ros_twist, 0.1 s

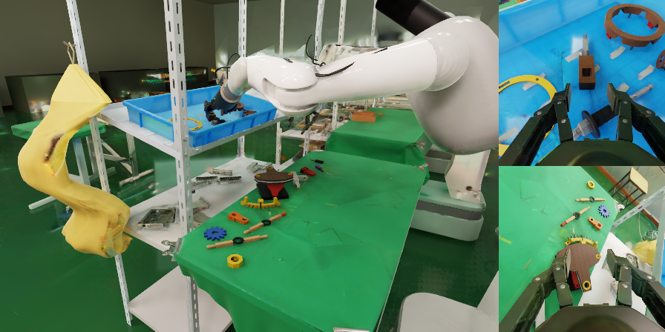R 418 -91 278, 1 77 -63, 79 38 48, 53. L 709 50 334, 71 -56 -43, -65 -76 -8, 52. Camera 2 988 551, 47 -81 -35, -86 -51 0

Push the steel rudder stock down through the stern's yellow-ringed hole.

right_twist: {linear: {x: -0.015, y: 0.046, z: 0.026}, angular: {x: -0.02, y: -0.49, z: 0.54}}
right_gripper: {position: 0.051}
left_twist: {linear: {x: 0.000, y: 0.000, z: 0.000}, angular: {x: 0.00, y: 0.00, z: 0.00}}
left_gripper: {position: 0.052}
